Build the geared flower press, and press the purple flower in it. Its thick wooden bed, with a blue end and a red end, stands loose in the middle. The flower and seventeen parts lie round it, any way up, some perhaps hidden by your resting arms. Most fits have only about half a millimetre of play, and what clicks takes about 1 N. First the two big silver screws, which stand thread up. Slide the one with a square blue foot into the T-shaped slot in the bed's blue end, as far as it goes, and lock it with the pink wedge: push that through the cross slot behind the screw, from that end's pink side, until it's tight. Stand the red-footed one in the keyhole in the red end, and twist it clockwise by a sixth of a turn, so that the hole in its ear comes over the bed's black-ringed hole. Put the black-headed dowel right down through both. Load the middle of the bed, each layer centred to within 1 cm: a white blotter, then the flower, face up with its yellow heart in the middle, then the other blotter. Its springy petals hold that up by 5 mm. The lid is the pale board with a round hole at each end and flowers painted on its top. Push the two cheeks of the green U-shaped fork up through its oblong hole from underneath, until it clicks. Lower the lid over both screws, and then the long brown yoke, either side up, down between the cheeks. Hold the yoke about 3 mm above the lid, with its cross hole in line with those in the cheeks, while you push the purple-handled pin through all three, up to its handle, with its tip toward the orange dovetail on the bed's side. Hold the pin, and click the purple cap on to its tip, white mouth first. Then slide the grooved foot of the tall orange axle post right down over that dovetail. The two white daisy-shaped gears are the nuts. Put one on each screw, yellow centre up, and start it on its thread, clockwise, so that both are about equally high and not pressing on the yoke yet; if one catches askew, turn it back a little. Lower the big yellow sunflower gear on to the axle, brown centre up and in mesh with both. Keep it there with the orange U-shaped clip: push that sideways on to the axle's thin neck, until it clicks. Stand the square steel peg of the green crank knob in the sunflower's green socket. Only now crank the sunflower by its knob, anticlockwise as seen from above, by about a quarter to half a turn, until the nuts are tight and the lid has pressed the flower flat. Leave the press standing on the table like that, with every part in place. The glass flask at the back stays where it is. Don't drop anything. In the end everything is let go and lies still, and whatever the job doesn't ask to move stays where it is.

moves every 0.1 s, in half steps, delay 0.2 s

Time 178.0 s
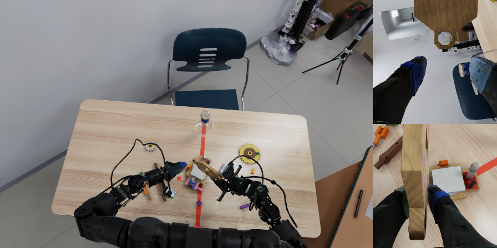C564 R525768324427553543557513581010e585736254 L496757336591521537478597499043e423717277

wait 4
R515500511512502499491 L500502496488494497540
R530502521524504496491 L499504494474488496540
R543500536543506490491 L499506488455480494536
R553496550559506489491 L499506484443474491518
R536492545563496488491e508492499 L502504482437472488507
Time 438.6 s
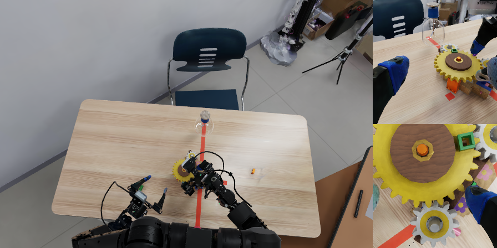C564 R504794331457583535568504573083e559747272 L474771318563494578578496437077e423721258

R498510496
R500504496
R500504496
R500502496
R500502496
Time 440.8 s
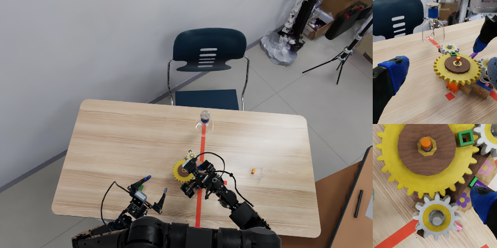C564 R507790329459584537571504570080e562746271 L474771318563494578578496437077e423721258

R601476511500550500482
R615490512498556500493
R615496512500558500500
R620508514500558498500e509502463
R617514512498558500500e499502470
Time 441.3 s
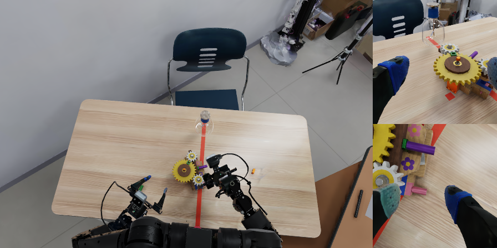C564 R532785333479584551595505531043e569746264 L474771318563494578578496437077e423721258

R617524512498560500500
R615530512498558500500
R614536512498556500500
R612538514500556500500
R591548512498546500500
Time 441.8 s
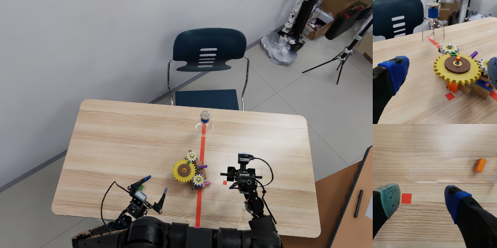C564 R562790337508584554598504480043e569746260 L474771318563494578578496437077e423721258

R576552515500538500500
R545544512500522502500e474506524
R525534506498512502500e479504518
R508516505
R505504506
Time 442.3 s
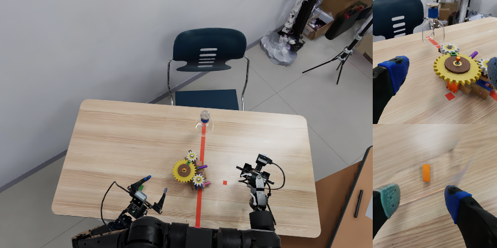C564 R577802340522585549588504453043e565747263 L474771318563494578578496437077e423721258

R502498504
R500498504
R500496504
R500496504
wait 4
R500514502500496498491
R500526504500492498491
R498532500498494500495
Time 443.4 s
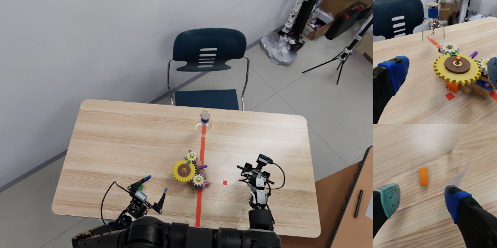C564 R578803341522584550589504454039e565747265 L474771318563494578578496437077e423721258

R498526500498496502500
R496518502500496500500
R498516502
R498516502
R498518502
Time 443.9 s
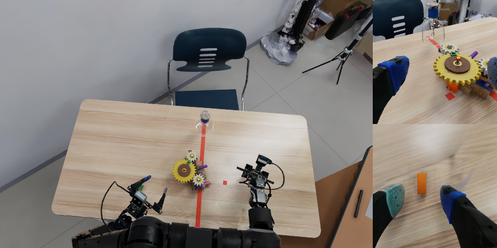C564 R579808342521584551590504457034e564747267 L474771318563494578578496437077e423721258

R498516502498498500500
R496512500
R498506500500498500466
R496504500500498502466
R496502498500500502481
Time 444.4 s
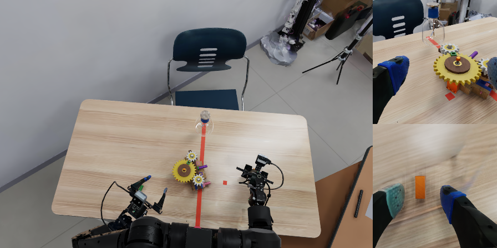C564 R579811342520584550590504457020e563747268 L474771318563494578578496437077e423721258

R498502496498500500492
R498502496498500500493
R500502498500500500493
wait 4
R491478493500498504493 L518492502497514506466
R485456487499496506493 L539484505495530512466
R461438487503488514493 L567468512494554521479
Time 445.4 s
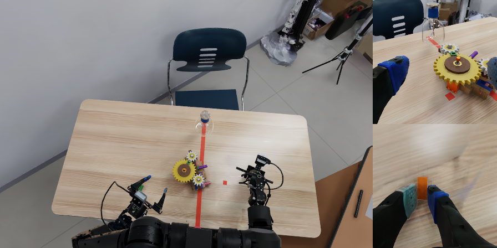C564 R577810342518585550591506458009e564747267 L475771317565496576576496435064e423720259

R439432487506480522493 L588460516491570529500
R416432483506474528493 L591452526498566526500
R410430482507472530493 L589454530502556522500
R402430481507470534493 L569470530503534512500
R402432481507470534493 L551474528506518503500
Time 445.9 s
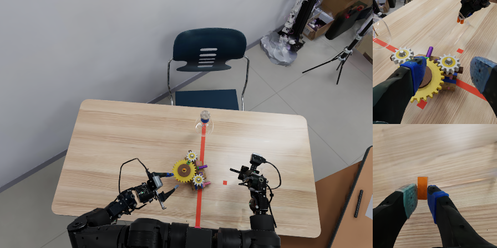C564 R559794338490584553593526476009e566747259 L493766318593521530531498405043e421717267

R404432480507472532493 L527490512502508502500
R402432479505470534493 L510496505
R400430481507470534493
R404430484507472534493
R402430483507472534493 Le497488510
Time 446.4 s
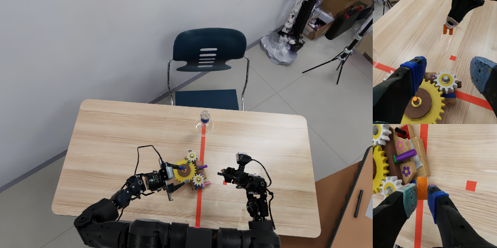C564 R534776331452573549584555501009e564748257 L500762322595521523524501403043e424721272

R402430483507470534493 Le497488512
R422446485506476526492 L496498502
R447460491506484518493e511496515 L496498504
R476480496503492508493e521494510
R498496502
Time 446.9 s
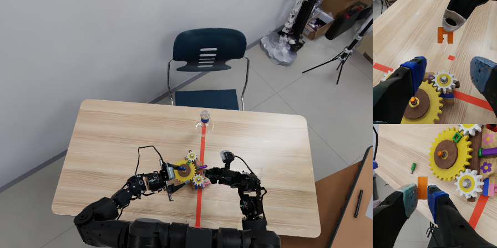C564 R512762326425554537564575520008e560749259 L500762321595522523523501403043e424720273

R502500504
R504500504
R504500504
R504500504
hold
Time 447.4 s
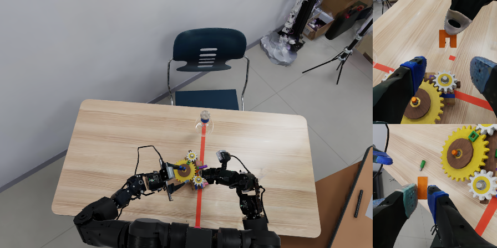C564 R512761326424554536563574521009e562749260 L500762322595521523523501403043e424720273

hold
L508504501
L514508501500498500500
L518510500
L514506497
L514506499
L514506501
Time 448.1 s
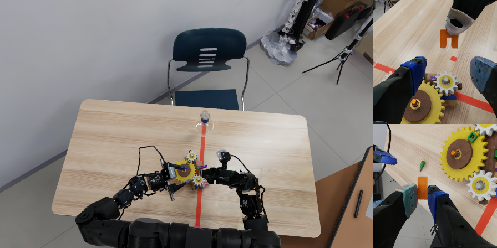C564 R512761326424554536563574521009e562748260 L502763322595521524525501403043e424722274

L518506502
L516504503
L510502501e503500510
L506500499e499496508
hold
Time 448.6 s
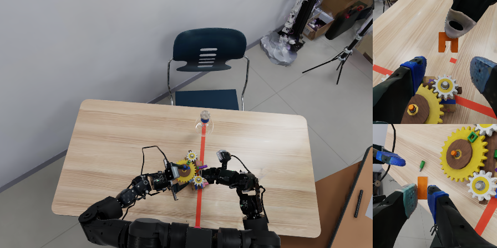C564 R512761326424554536563574521009e562748260 L504765322595522524525501403043e426724275

hold
hold
hold
L508500499498498500500
L512502501
L518502500
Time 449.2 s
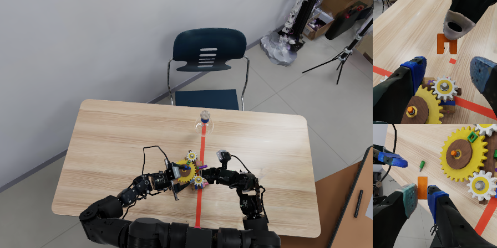C564 R512761326424554536564574521009e562748260 L505765323594522525526501403043e426724276

L518502500
L518502502
L516504503
L514504503
L508502501500500500460
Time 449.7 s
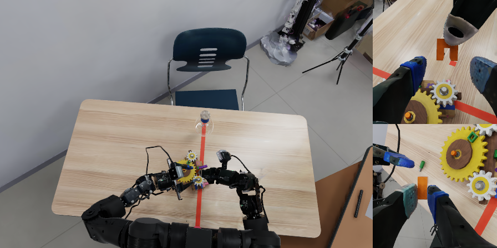C564 R512761326424554536564574521009e562748260 L508766323594522525526500403043e427725277

L504500500500500502460
L502500500500500502471
L502500500502500500480
L502500500502500500480
L500502500500500500480
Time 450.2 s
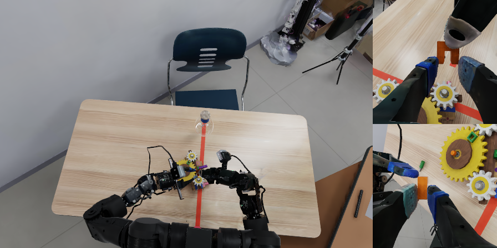C564 R512761326424554537564574521009e562748260 L509766324594522525526500403021e428726277

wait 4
R498500500500500500517
R498500500500500500517
R500500500500500500513
hold
hold
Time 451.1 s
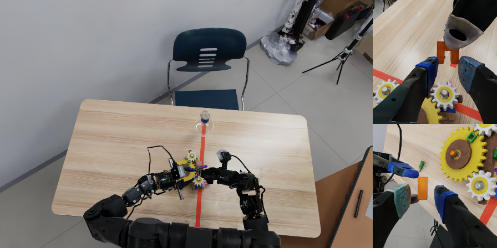C564 R512761326425554537564574521024e562748260 L509766324594522525526500403021e428726277

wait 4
R515492493
R527484488498502500500
R525486490
R531480483e547484492
R542470476e561478489
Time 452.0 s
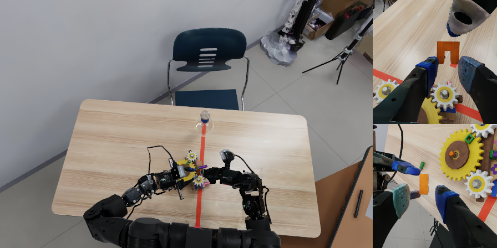C564 R515758326425554538564574521024e565748260 L509766324594522525526500403021e428726277

R531482485
R507494493
R498502496
R498502496
R498502496
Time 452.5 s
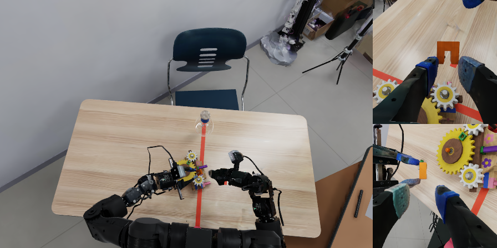C564 R521754324425554538564574520024e572745258 L509766324594522525526500403021e428726277

R498502496
R498502496
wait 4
R522506500503502492526 L487508511495496512490
R542514502507504485526 L474514522490492523490
R579528507511508471514 L457530540481486540490
R607538511517512460500 L445544557475480554490
R620544514518514456500e551464461 L443554561475480556490
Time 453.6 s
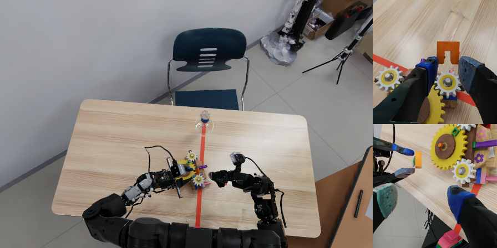C564 R529758323432561541572567521050e575743255 L504771326587541527532495405021e428725279

R618546514516512456500e543466464 L447562561477482554490
R620548514514512457500 L465566541480486544490
R622548513514514457500 L480564528485488535490
R622548513516514456500 L495550508490494521490
R617546512516512458500 L504536498493498511490
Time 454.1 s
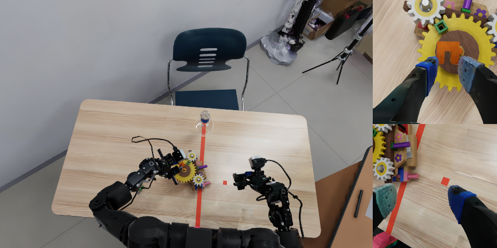C564 R558770327464573557593530520050e583737247 L490786337554580526549495413021e433726287

R591538508511510467500 L504520496
R567526504506508477500 L502508498
R532510503505502490500
R514504501
R506498503
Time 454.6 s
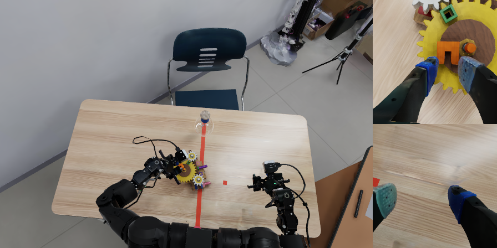C564 R578779329486574566599505514050e585735243 L490790337550583524551494414021e436729289

R506498503
R504496504
R504496504
R504496504
hold
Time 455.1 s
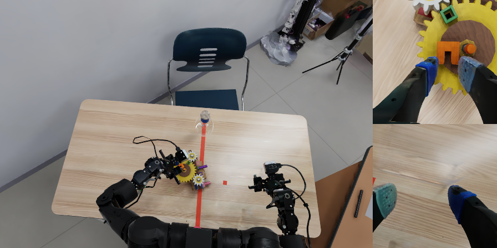C564 R578779329487574566599505514050e585734243 L490790337550583524550495414021e436729289

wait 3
L506502499
L512504499
L510504499
L507504493
L503504492
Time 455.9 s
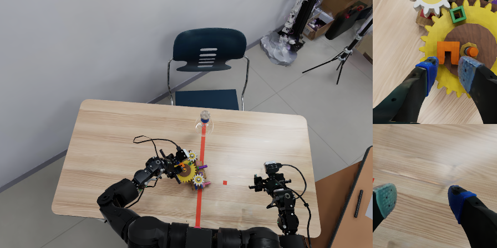C564 R578779329487574566599505515050e585734243 L491790338549583526551496414021e437729290

L503504492
L503504492
L503504492
L503504492
L503504492
L503504492
L502502498
L498498502
L497496506
L495494510
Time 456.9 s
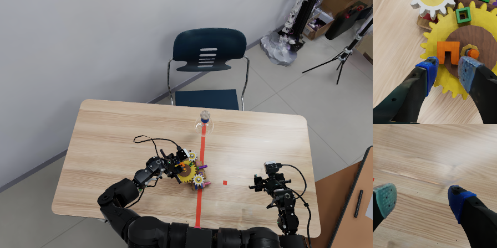C564 R578779329487574566599505515050e585734243 L491790338550583525551496414021e437729290

L497494510
L497494508
L497496506
L497496506
L497496506
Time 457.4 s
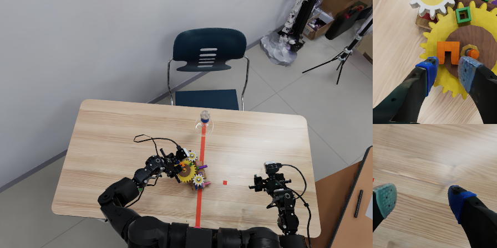C564 R578779329487574566599505515050e585734243 L491790339550583524550494414021e437729290

L497496506
L496498504
L496498504
L498498504
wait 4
L501500494502502496490
L503500488503504494490
L501502486504504496490
L501502488
L501502494
L502500496
L502500496
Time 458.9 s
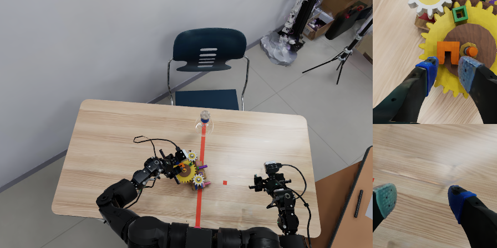C564 R578779329487574566599505515050e585734243 L491790338552581525549495413021e436729289

L502500496
L504500496
L502500498
hold
hold
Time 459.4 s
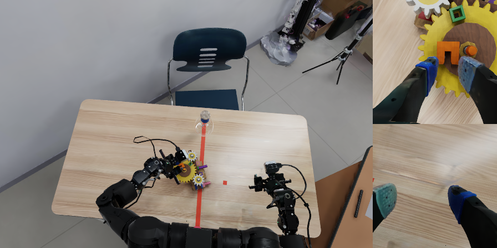C564 R578779329487574566599505515050e585734243 L490790338552581525549495413021e436729289

hold
L504502496500492500490
L505502492498486500490
L505502490498492500490
L503502494
L502500498
hold
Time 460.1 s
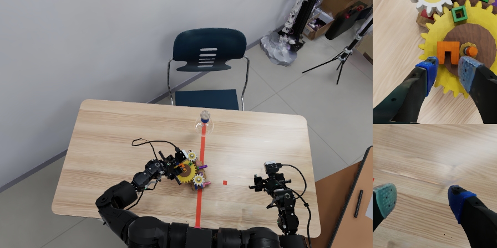C564 R578779329487574566599505515050e585734243 L491790337550581529555496416021e435729288

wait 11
L500498504
L497496508
L495494514
L494494519
L495494514
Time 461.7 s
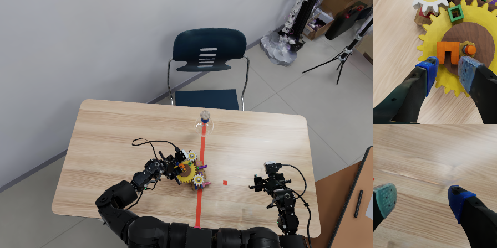C564 R578779329487574566599505515050e585734243 L491790337551582527553494416021e436729288

L495496512
L495496510
L497496510
L495496510
L495496512
L497498508
L497500506
L496500504
hold
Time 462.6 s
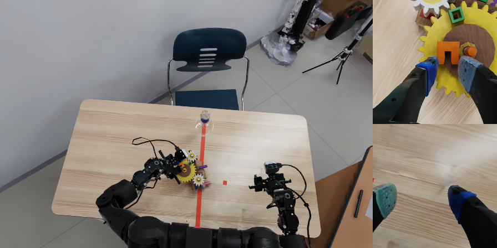C564 R578779329487574566599505515050e585734243 L491790338551582527553494416021e436729289

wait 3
L504500496498502502490
L509500491497506506490
L511500491497506506490
L512498495
L508498495
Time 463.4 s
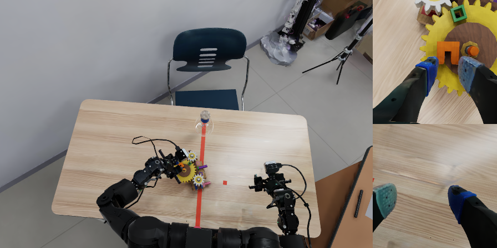C564 R578779329487574566599505515050e585734243 L491790338549584525553495415021e436729289

L506500495
L506500495
L504500496
L504500496
L504500496
L504500496
L502502496
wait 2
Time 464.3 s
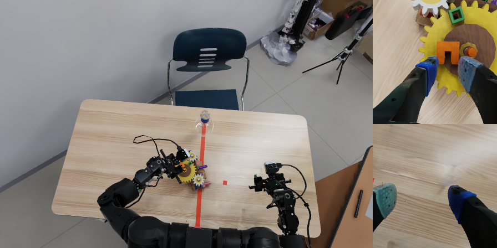C564 R578779329487574566599505515050e585734243 L491790338548584525552496415021e437729290

L503502494
L507504489
L507504489
L507504489
L507504491
L507504491
L507504491
L507504491
L505504492
L505504492
L507502491
L505502492
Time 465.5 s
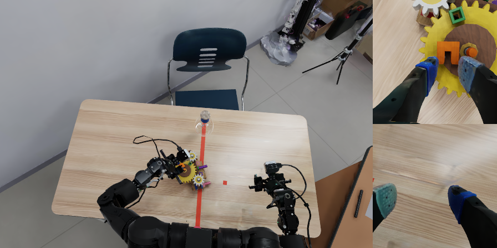C564 R578779329487574566599505515050e585734243 L491790338547584527553497415021e437729290

L505502493
L509502487
L511502483
L514502479
L512502479
L510502481
L508502481
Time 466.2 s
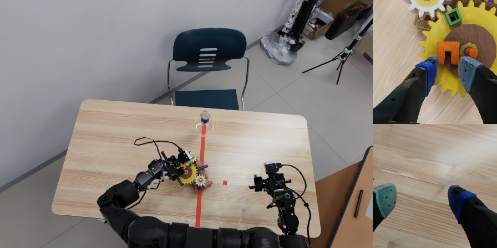C564 R578779329487574566599505515050e585734243 L493790335548584527553497415021e436729289

L508502481
L508502481
L507502487
L505502492
L504500496
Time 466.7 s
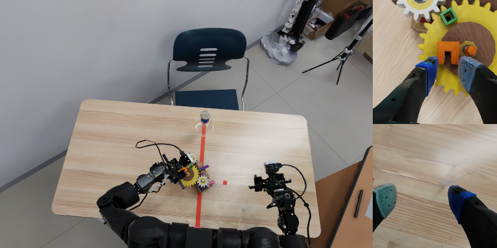C564 R578779329487574566599505515050e585734243 L494790332548584526553496415021e436730288

L504500496
L504500496
L504500496
L504500496
L504500496
L504500496
L504500498
L504500498
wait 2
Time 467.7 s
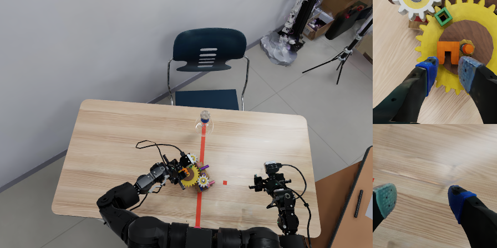C564 R578779329487574566599505515050e585734243 L494790332548584526552496415021e436730288

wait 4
L499498506
L495498512
L492496519
L490496521
L486496523504496502490
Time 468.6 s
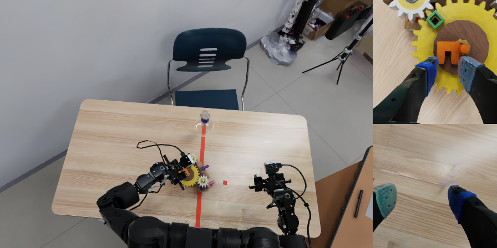C564 R578779329487574566599505515050e585734243 L494790331549584523550494414021e436730288

L482496526504496502490
L482496526504494504490
L484496525504494504490
L488498527504494504490
L488498525505494506490
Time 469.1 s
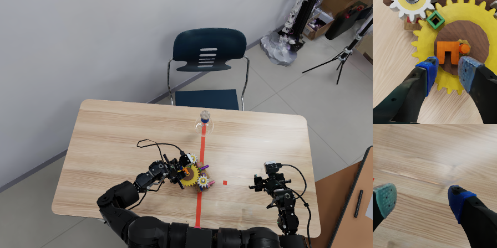C564 R578779329487574566599505515050e585734243 L494790332551584521549492413021e436730289

L488498525506492503490
L486496523506492503490
L486496523506492503490
L488498523506492503490
L486498523506492503490
L488498523506492503490
L488498523506494503490
L484496527506492503490
L481492532506492503490
L479492536506492503490
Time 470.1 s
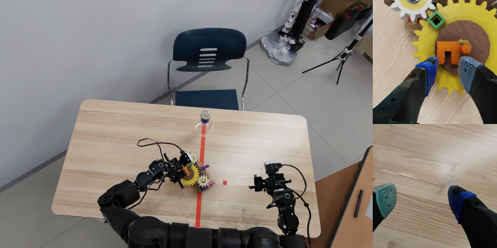C564 R578779329487574566599505515050e585734243 L494790332550584520548492413021e437730289

L479492534506492503490
L484492523506496503490
L488494519504496504490
L485494517504496504490
L485494517504496504490
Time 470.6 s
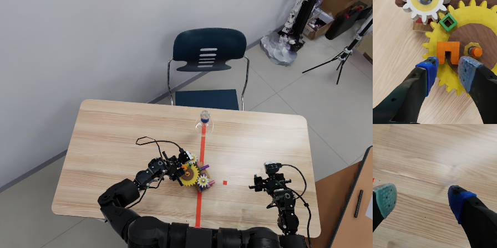C564 R578779329487574566599505515050e585734243 L493790335550584522550493414021e437729290

L485496517504496504490
L489496513
L493498507
L496498504
L496500502
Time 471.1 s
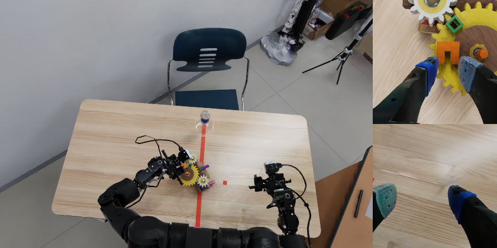C564 R578779329487574566599505515050e585734243 L493789337549584524551494414021e437729290

hold
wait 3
L505504492500500498490
L509506485
L509506483500502496490
L509506483
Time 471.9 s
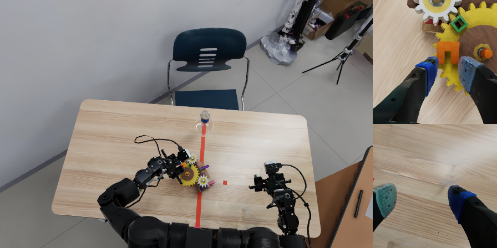C564 R578779329487574566599505515050e585734243 L492789337549584525552495415021e437729290

L507508483500502498490
L511508483500502496490
L510508481500504496490
L507506483
L505504488
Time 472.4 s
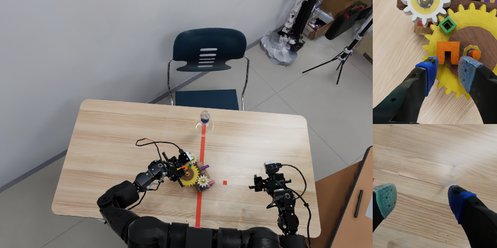C564 R578779329487574566599505515050e585734243 L494790334552582526551495414021e436730288

L503504492
L503504494
L503504492
L503504494
L503504494
L501504494
L502502496
L500502496
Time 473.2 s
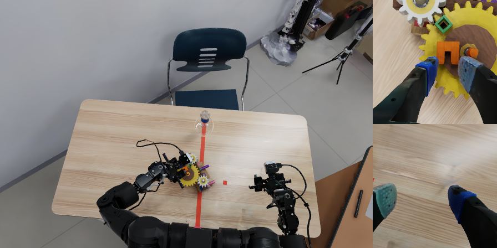C564 R578779329487574566599505515050e585734243 L494790334552581526550495414021e436730288

L500502496
L500502496
L502502496
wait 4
L496500502
L493498507500498500490
L493494511
L491492517
L492492519
L492492519
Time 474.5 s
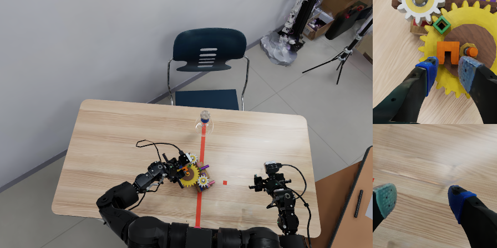C564 R578779329487574566599505515050e585734243 L494790333553582524550494413021e436730288

L496490518506498499490
L496490518506498499490
L496490518506498499490
L496490518506496499490
L496490518506496499490
L497492512
L497496510
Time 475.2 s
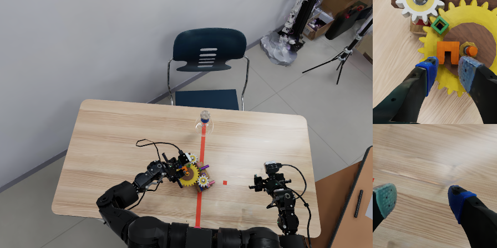C564 R578779329487574566599505515050e585734243 L494790334553582524549493413021e436729288

L499496506
L500498504
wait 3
L506498495498494500490
L507500489496488502490
L513500483494488503490
